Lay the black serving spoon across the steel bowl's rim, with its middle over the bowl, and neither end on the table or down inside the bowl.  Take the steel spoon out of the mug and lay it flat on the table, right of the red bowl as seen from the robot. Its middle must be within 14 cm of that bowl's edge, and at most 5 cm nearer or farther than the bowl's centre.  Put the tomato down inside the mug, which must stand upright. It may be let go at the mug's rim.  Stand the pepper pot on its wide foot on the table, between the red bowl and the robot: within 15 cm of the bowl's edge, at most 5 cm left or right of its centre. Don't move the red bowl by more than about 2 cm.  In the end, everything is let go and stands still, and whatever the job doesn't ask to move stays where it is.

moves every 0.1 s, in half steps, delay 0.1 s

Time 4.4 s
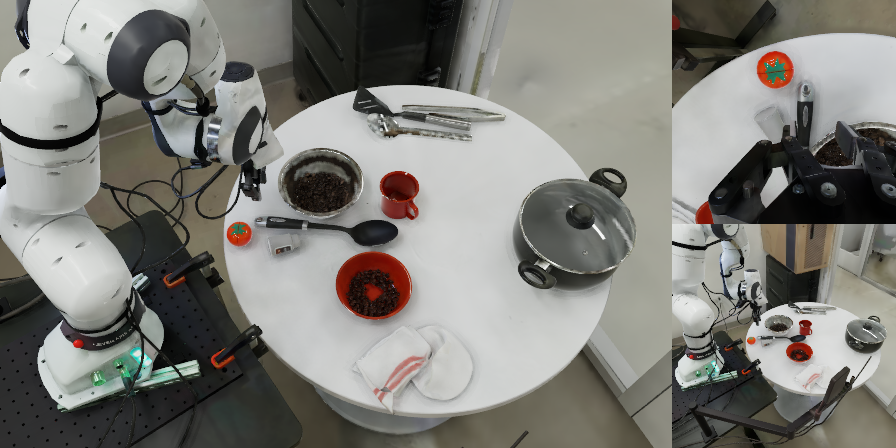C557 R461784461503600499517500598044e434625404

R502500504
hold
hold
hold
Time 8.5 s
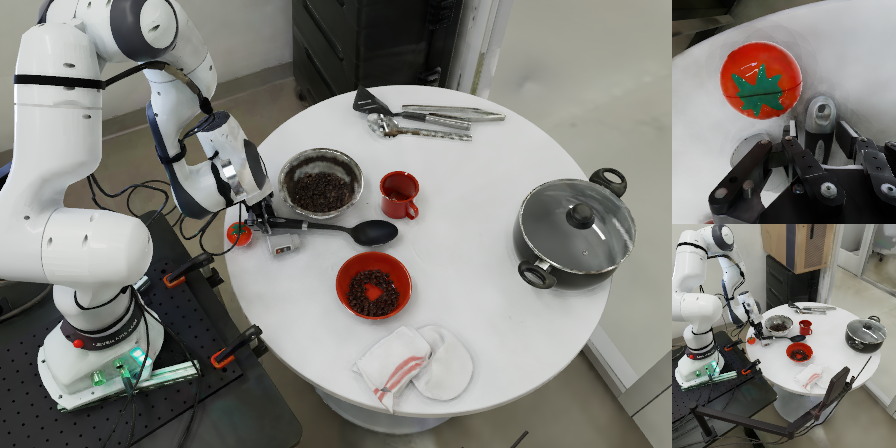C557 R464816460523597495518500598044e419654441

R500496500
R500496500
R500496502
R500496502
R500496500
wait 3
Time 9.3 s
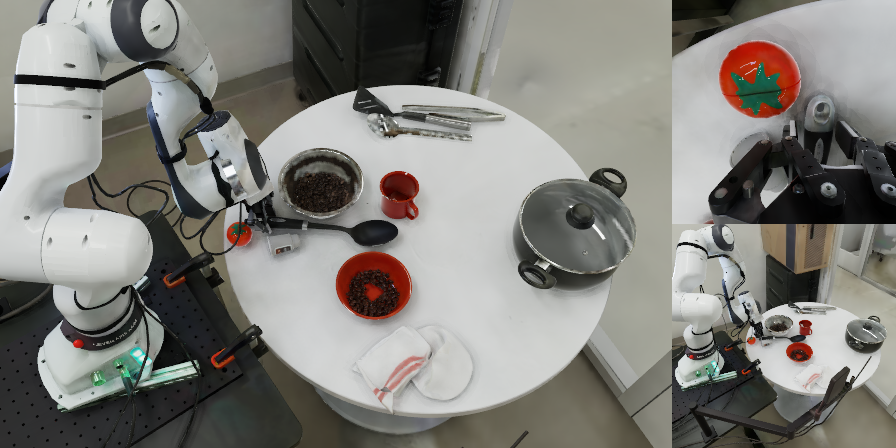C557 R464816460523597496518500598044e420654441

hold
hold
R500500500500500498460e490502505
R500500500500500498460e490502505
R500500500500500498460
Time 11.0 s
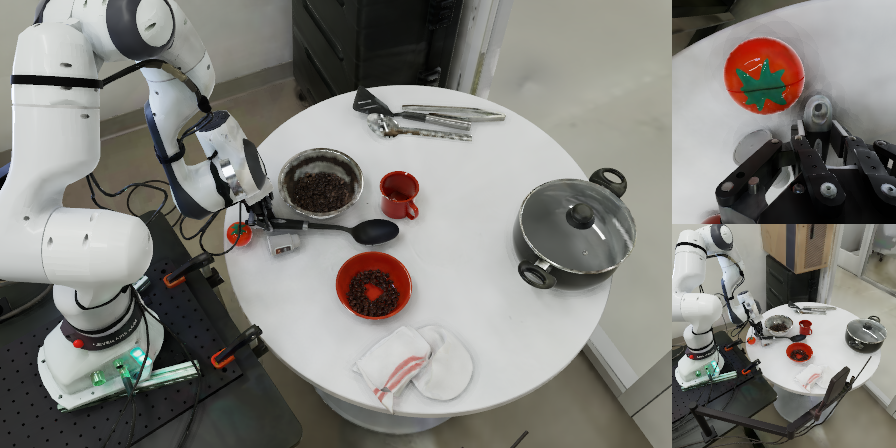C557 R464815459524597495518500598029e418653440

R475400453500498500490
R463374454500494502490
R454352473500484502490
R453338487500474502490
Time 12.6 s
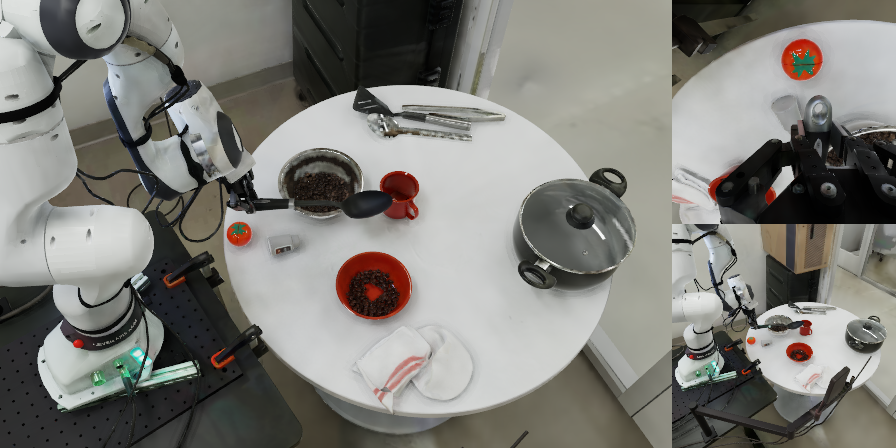C557 R458786452525597498508500600029e414626415

R500502502
R498504502
R498504502
R498504502
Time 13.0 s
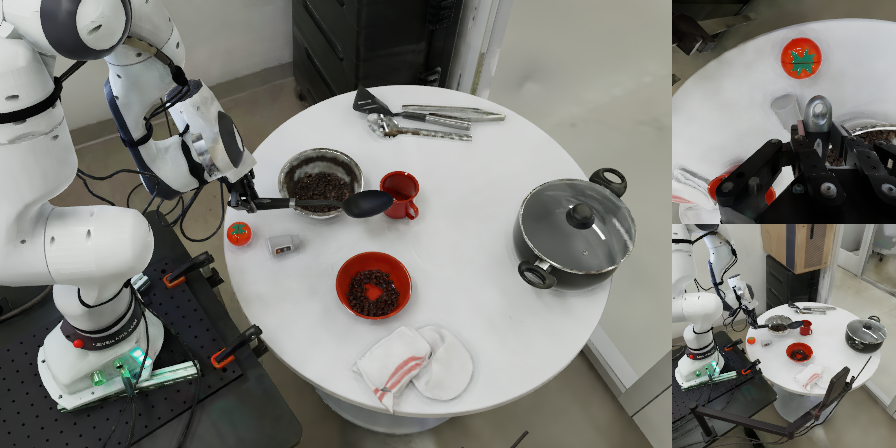C557 R458786453525597498508500600029e414626415

hold
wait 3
R502494508500496500490
R505484518500492500490
R511476545500480498490
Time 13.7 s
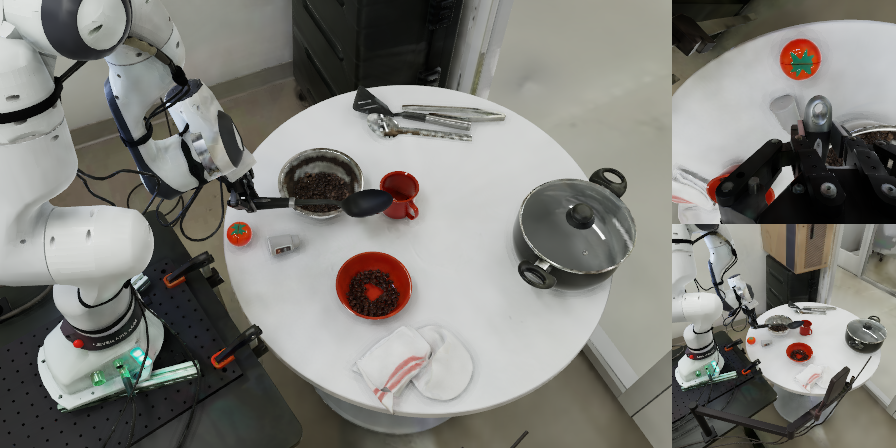C557 R458786453525597498507500600029e414626415

R516468567500472498490
R517490579502466498490
R517512579502464500490
R511526559500472500490
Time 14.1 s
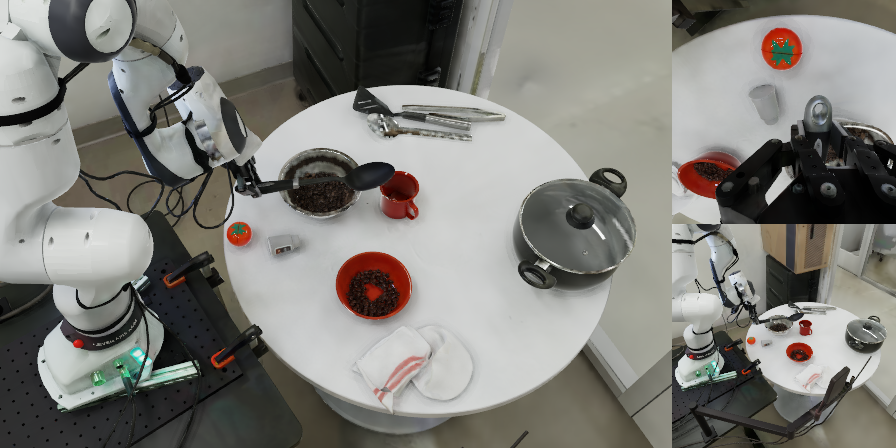C557 R460783464526596503491500600029e416626415

R506548540500478500490
R502560528500484502490
R499562522500486502490
R499558520500486502490
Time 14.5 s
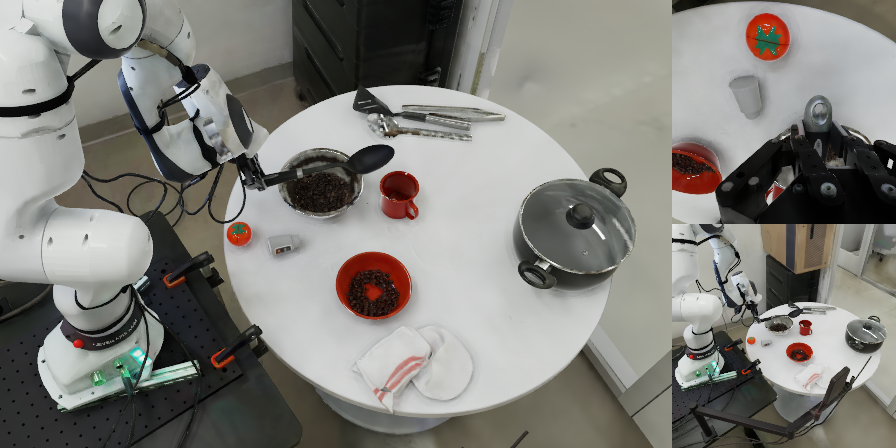C557 R462787468526596504483501599029e417630420

R499548520502488500490
R499538516504490500490
R497530514504492500490
R497526510502494500490
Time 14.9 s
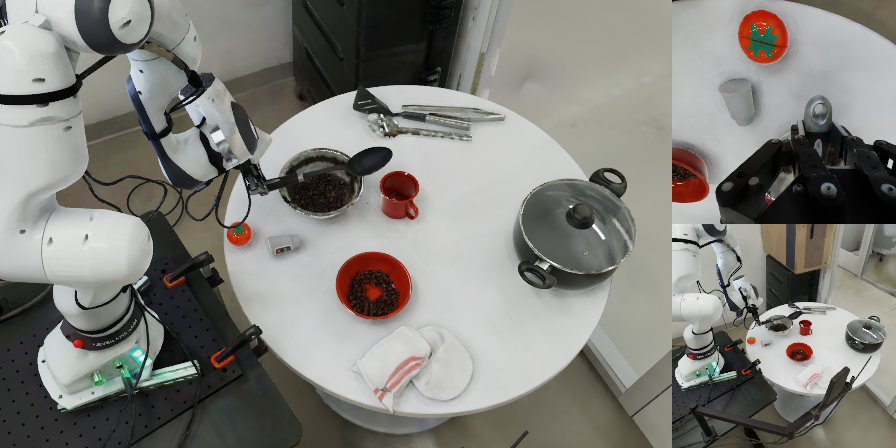C557 R462793469526597504479501598029e417635426

R496524508
R496524508
R496522508
R494518508
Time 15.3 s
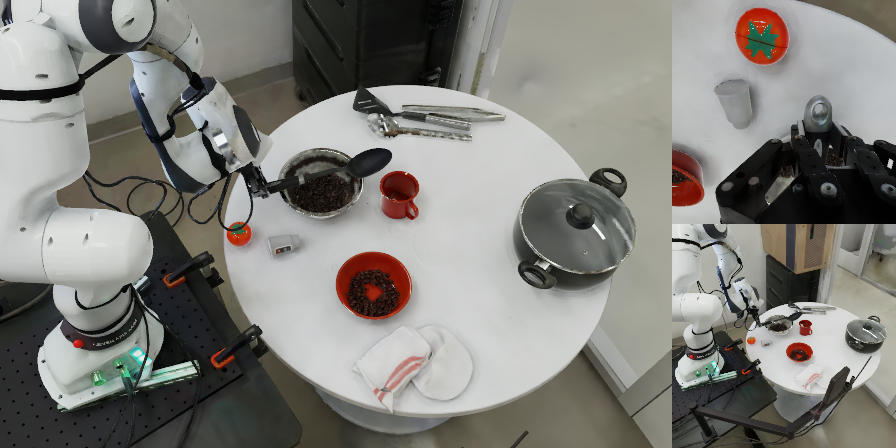C557 R462796470526597504477502597029e417637429

R494512508
R494508508
R494506506
R494506506
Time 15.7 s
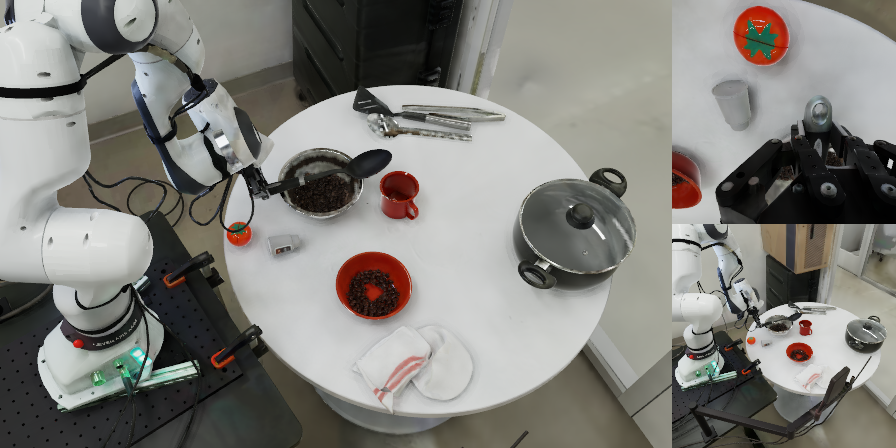C557 R462797470525597504477502597029e417639430

R494506504
R496504502
hold
hold
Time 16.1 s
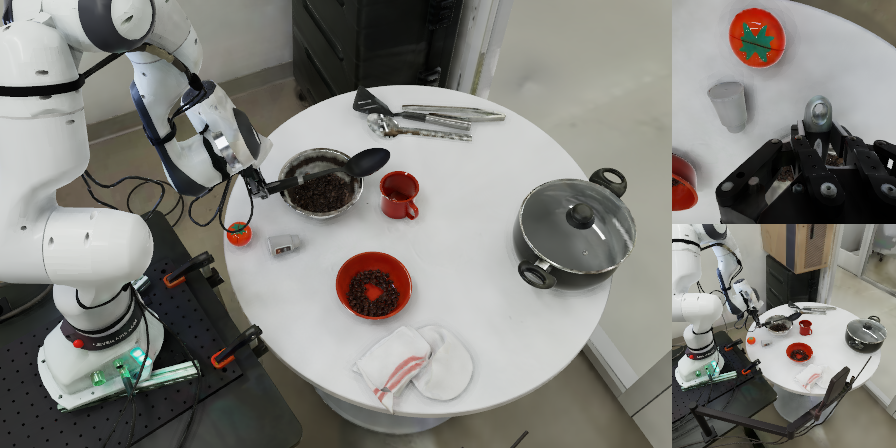C557 R462798471526597506476501597029e416640431

hold
hold
hold
R502500498500500500514
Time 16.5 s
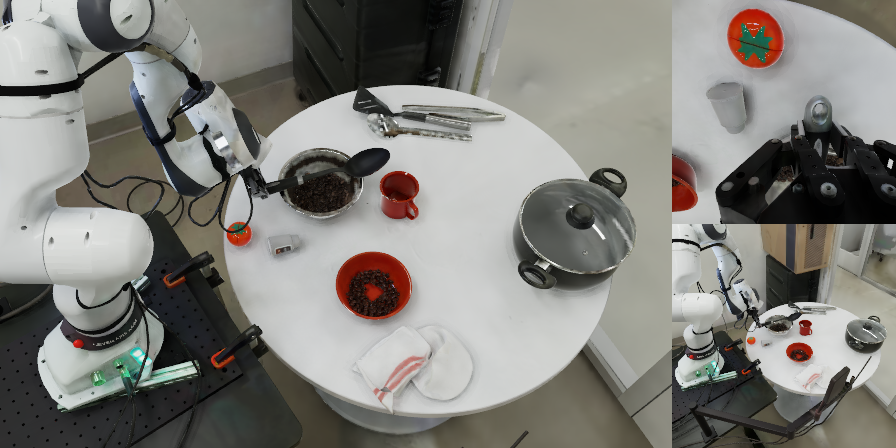C557 R462798471526596506476500597029e415640431

R502498498500500500513
R500498498500500500513
R500498498500500500506
hold
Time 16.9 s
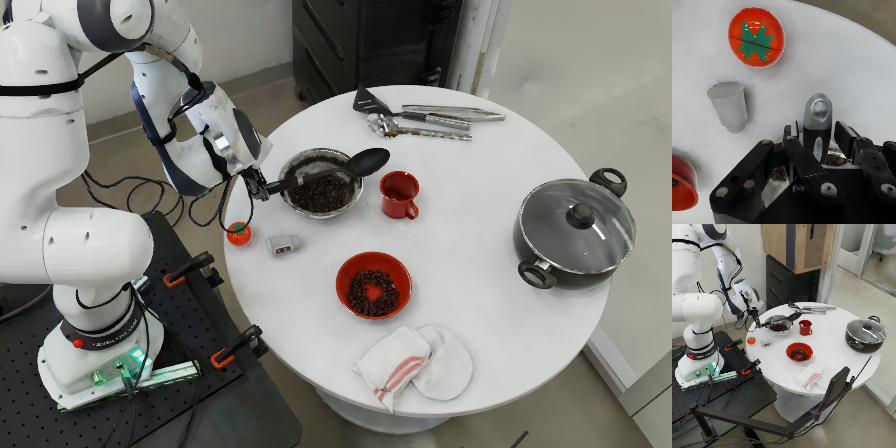C557 R462798471526596506477500597042e416639431

hold
R498486500
R498474500
R500448498500510502500
R502426498500520502500
R506410492498534504500
R507400488498546506500
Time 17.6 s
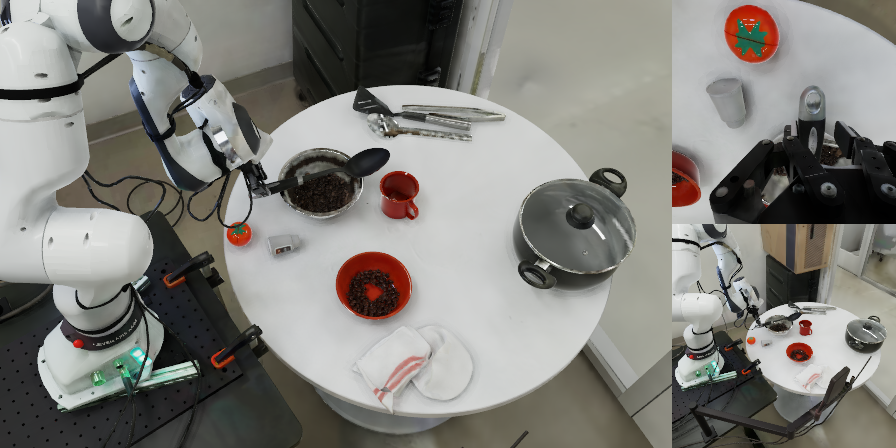C557 R463793472527596505483500599042e417635426

R507400482498552508500
R507404478498552508500
R509410473499552510500
R511416473499552510500
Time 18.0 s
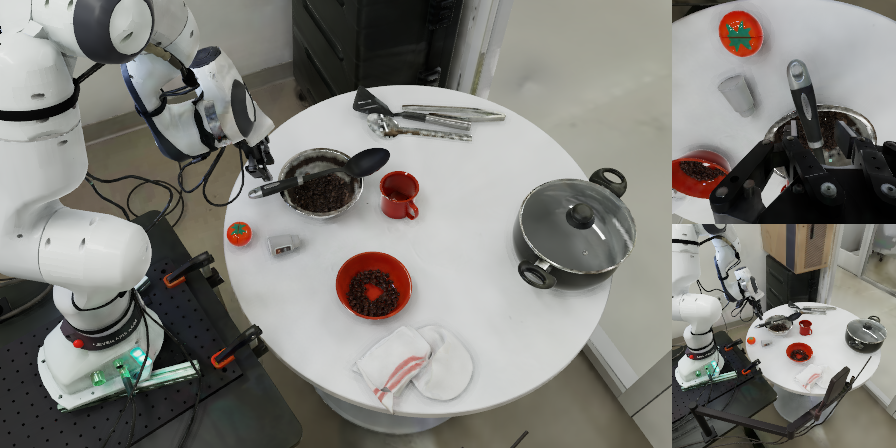C557 R466781473526597500507498600042e420628416

R514422473499554512500
R519424477499554512500
R527430480499556510500
R533432486499556510500
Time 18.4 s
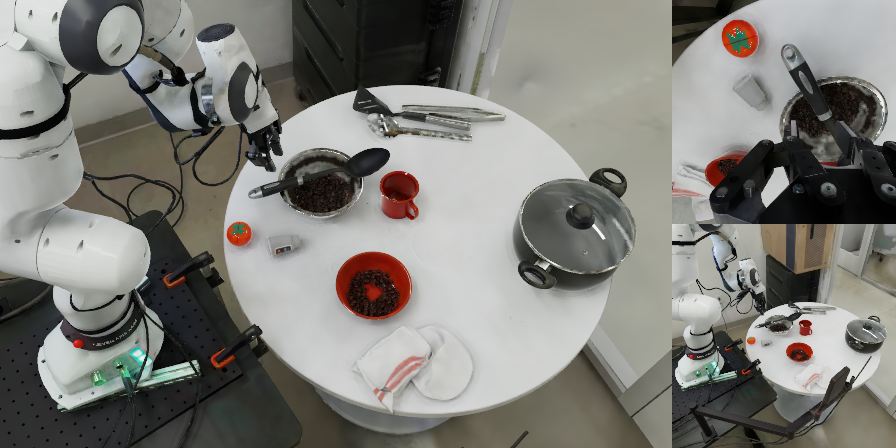C557 R471771471522597494533498594042e420622407

R537440488501556510500
R541448490501556512500
R547456489503556512500
R551462489503556510500
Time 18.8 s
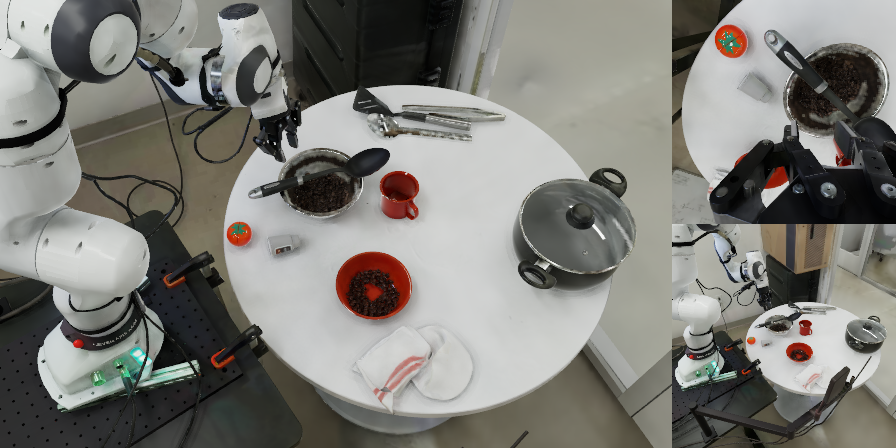C557 R480762470517598490560498580042e420621403

R555468489503556510500
R556476491503556510500
R558484493503556512500
R560494497503556512500
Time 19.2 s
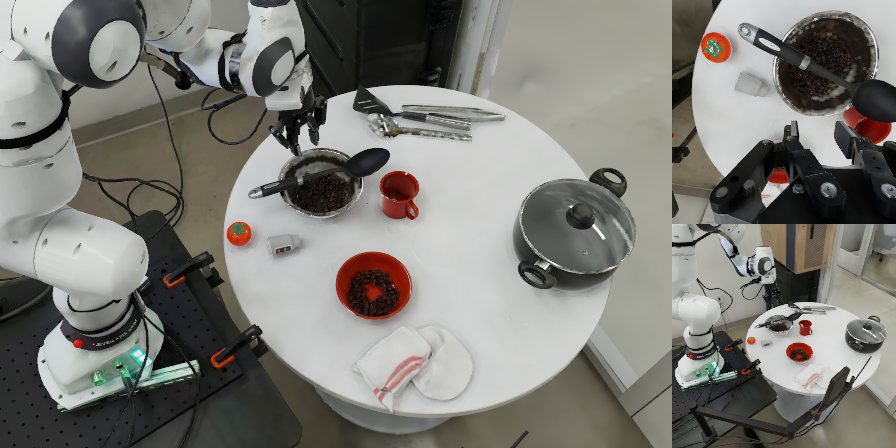C557 R488758468513599489578496563042e422621403

R560502499503556510500
R562508500503556510500
R560512503503556510500
R562514504505556510500
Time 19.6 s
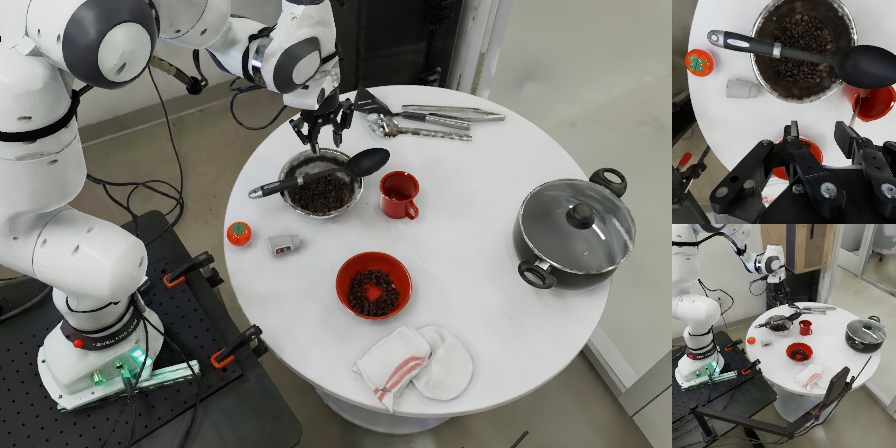C557 R499757466509599489592496539042e426623405

R562516504505556510500
R562518504505556510500
R560520505505556510500
R560522507507556510500
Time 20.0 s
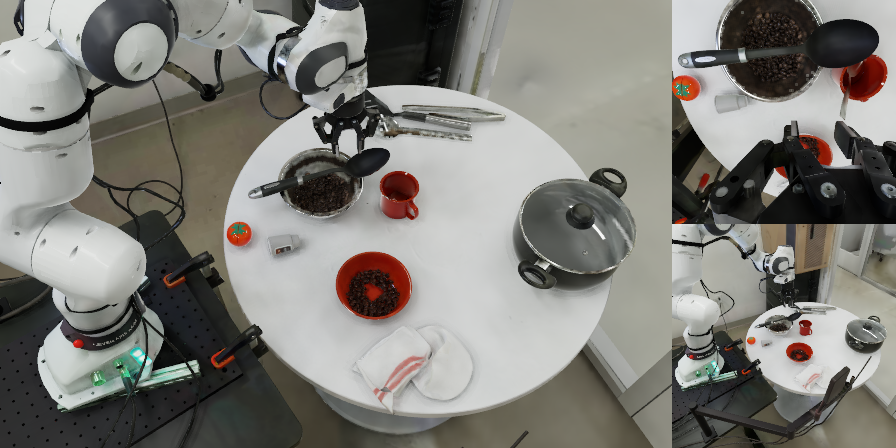C557 R511758465505599490600496508042e431627410

R561524509507556510500
R561526509509556510500
R559526511509554510500
R553526511507550510500
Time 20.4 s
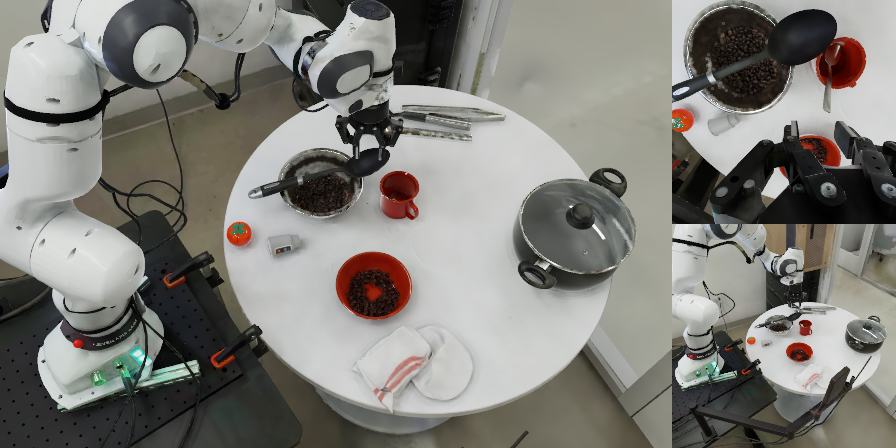C557 R521760464503600492599495484042e435632413

R539522512507540510500
R531518514506534508500
R523514515506528508500
R517512515506524508500
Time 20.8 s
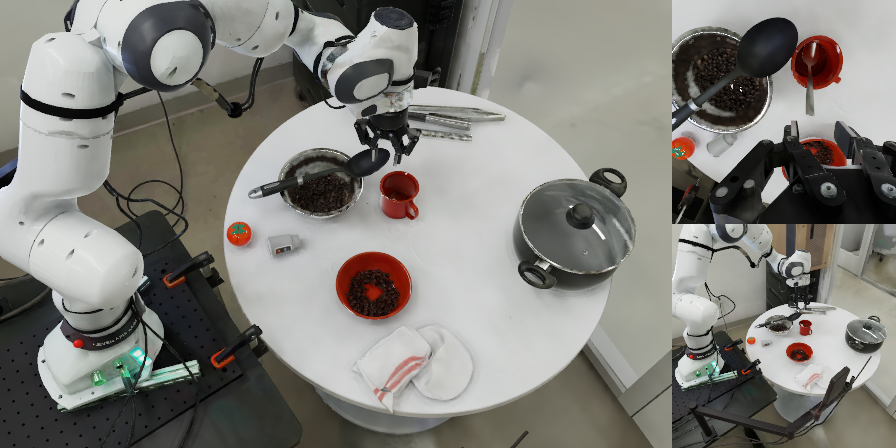C557 R529763464503600493593495464042e440636416

R513510513507522510500
R511510513507520510500
R503508512505514510500
R503508512505514510500
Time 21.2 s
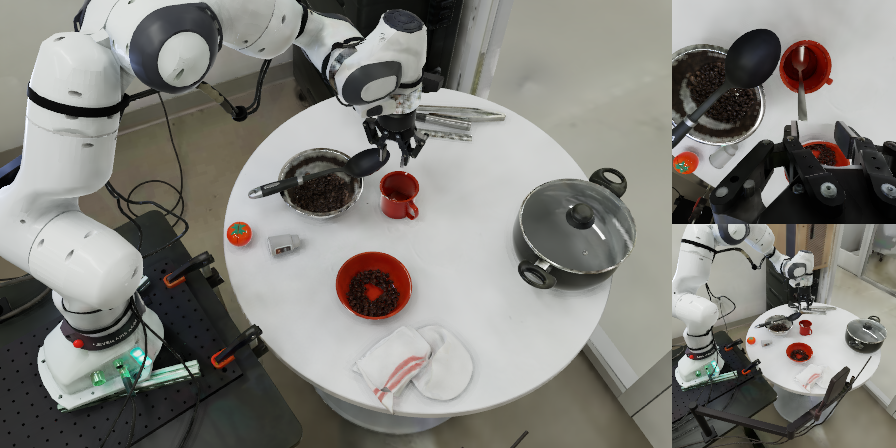C557 R533764464503600494589495455042e441638418

R503508512505514510500
R503506512507514510500
R501506512507510510500
R495506512507506510500
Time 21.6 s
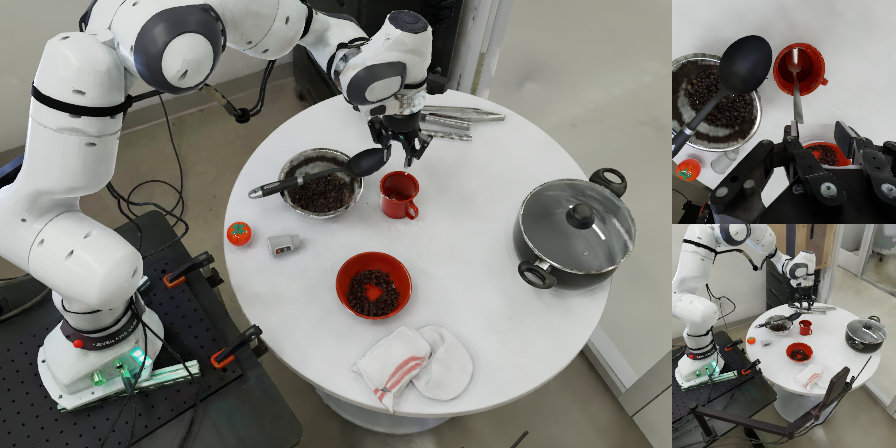C557 R535764464503600494587495450042e442639418

R491506513505504510500
R487506513505504510500
R487504513505504510500
R487504513505502510500
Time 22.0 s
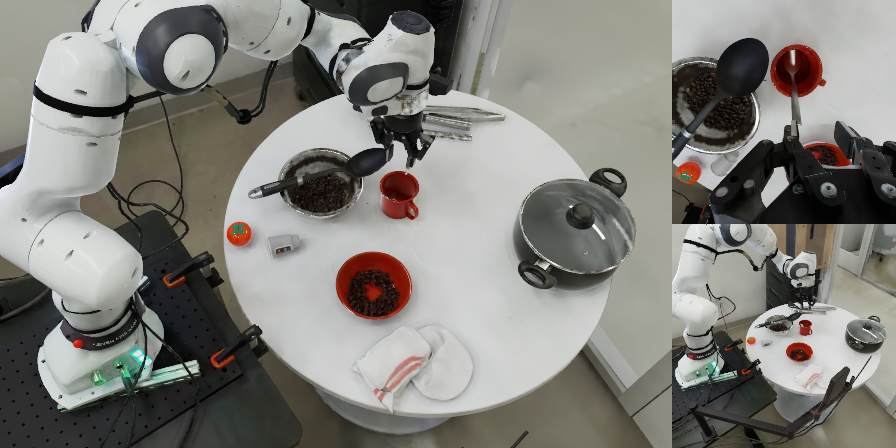C557 R535764464502600495586496449042e443640418

R491504511504502508500
R494504508504500506500
R496502504
hold
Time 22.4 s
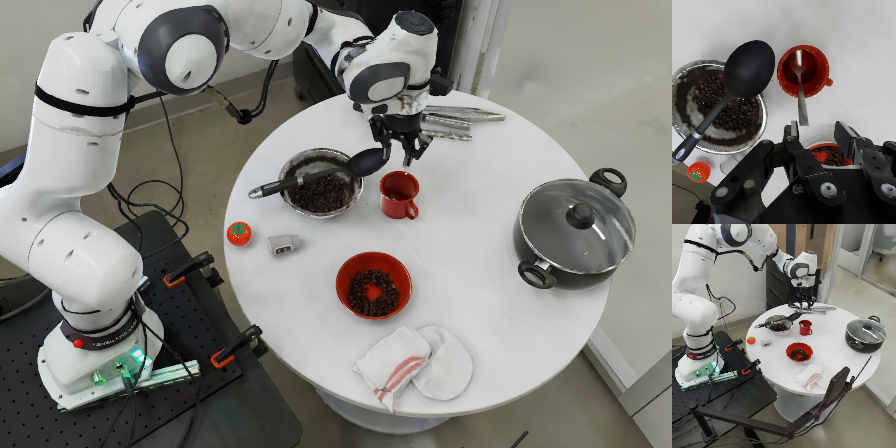C557 R534764465499600496585499447042e443640419

hold
hold
hold
hold
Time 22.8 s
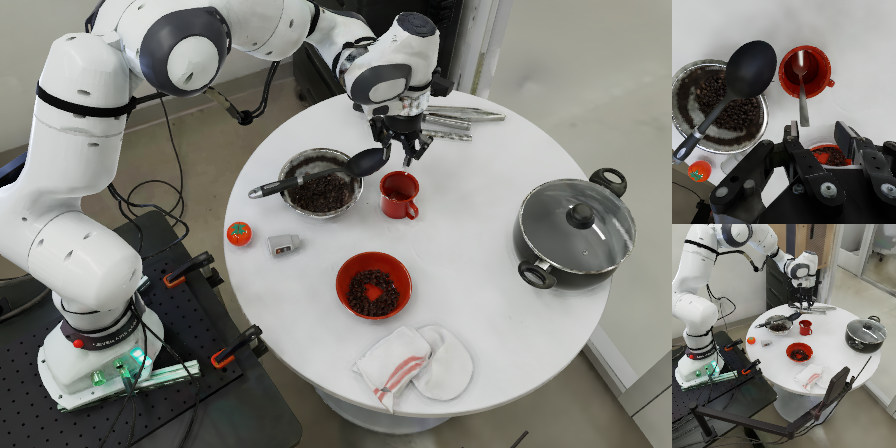C557 R534765465498600497585500448042e444641418

hold
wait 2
R493512490494500502500
R487524479488498507500
R480550469481498511500
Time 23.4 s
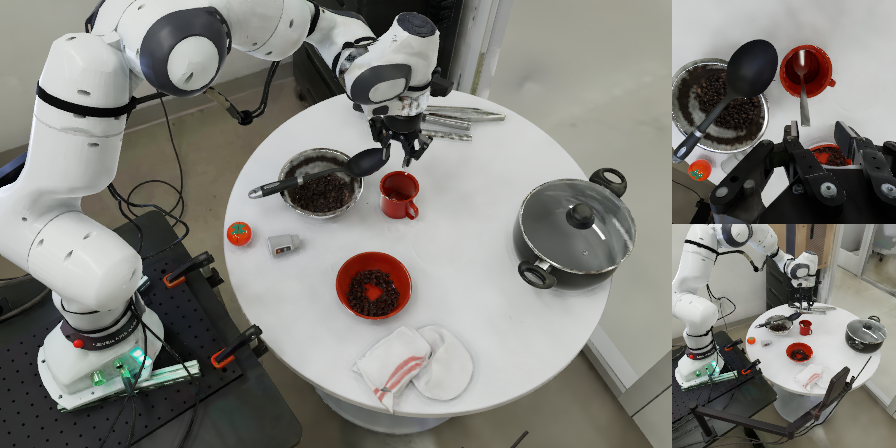C557 R533765465497600496585501448042e444641419

R482572463475496511500
R488582463472496510500
R500588472474496507500
R509582483480496503500e517572549
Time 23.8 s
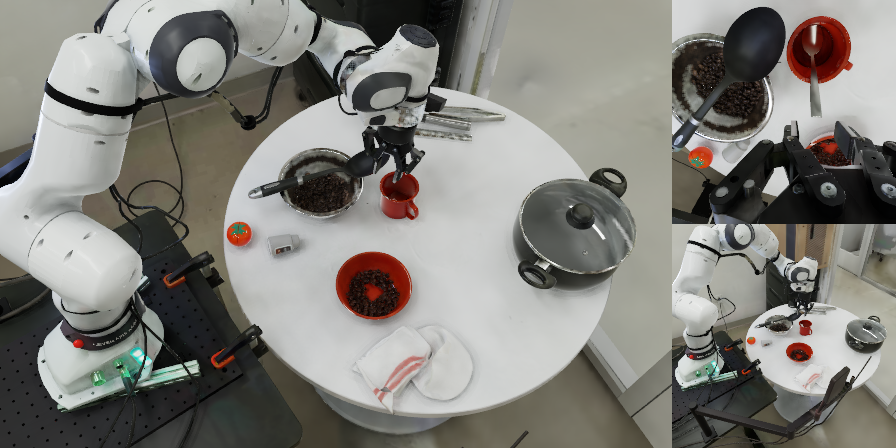C557 R528774461489599488586503449042e446645422

R516572491484498501500e513568545
R516560497486498499500
R516546499490498499500
R512532501492498498500
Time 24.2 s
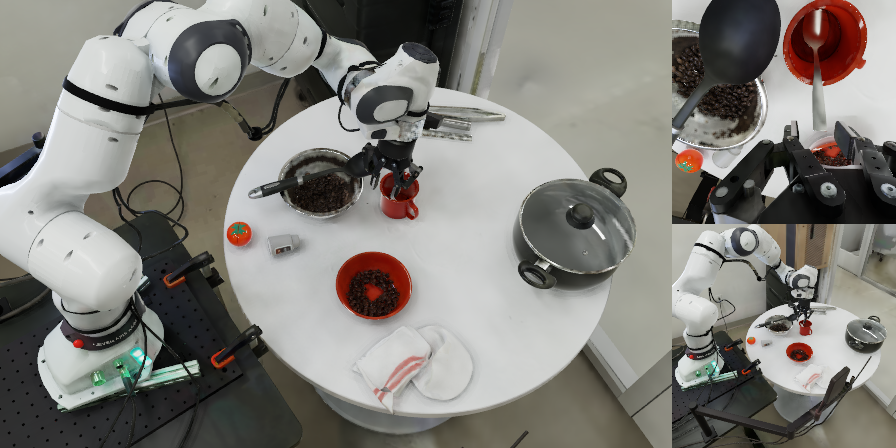C557 R528785459487597482586502449042e448653426

R512524503494500498500
R512518501494500496500
R512518501494500496500
R512520499496500496500
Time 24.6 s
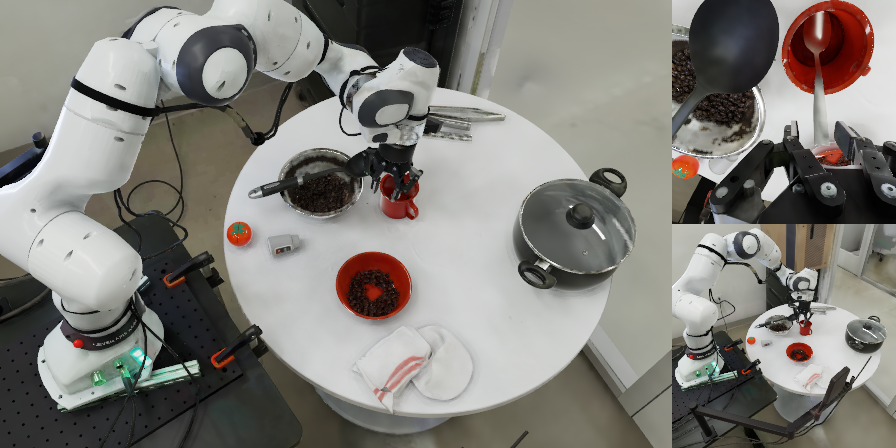C557 R529789460486597481587502450042e450657428

R510522501e491530525
R510520499e489530527
R512514499496498496500
R510510497494498496500
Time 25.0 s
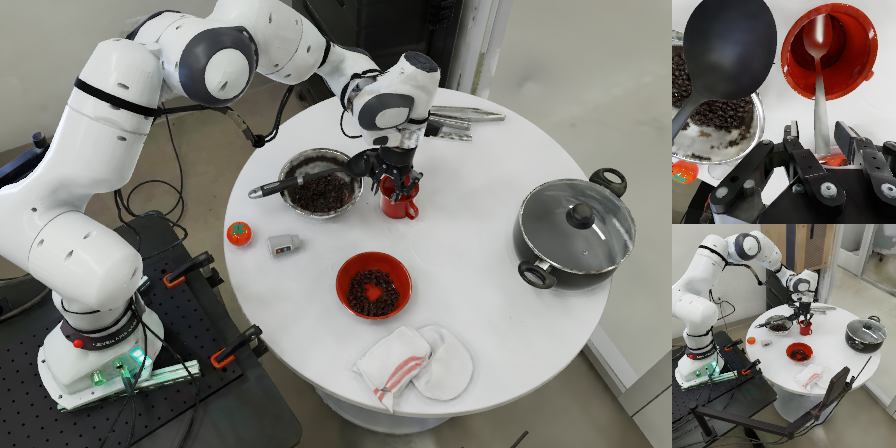C557 R529791460486597481586503449042e450659429

R508504498494498496500
R508500498494498496500
R508500496494498496500
R508500496496500496500
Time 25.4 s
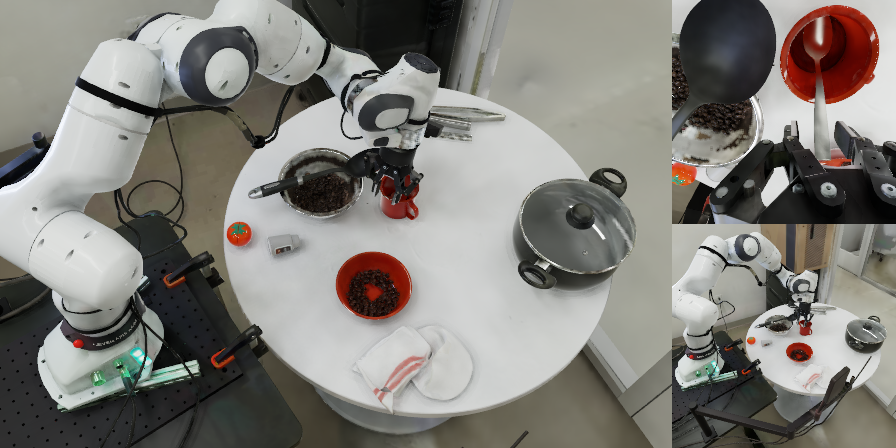C557 R530792461486597480586502450042e449661431

R506500498
hold
hold
hold
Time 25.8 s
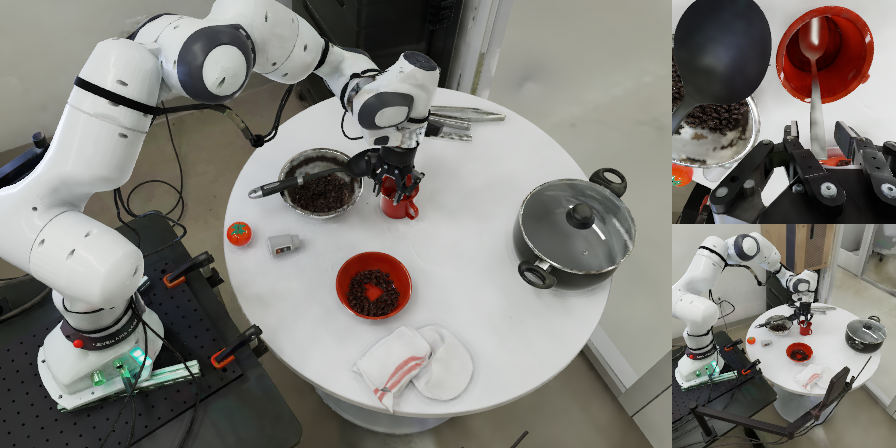C557 R530792460488597479587500450042e448661432

hold
hold
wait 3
R498500500500500500460
R498500500500500500460
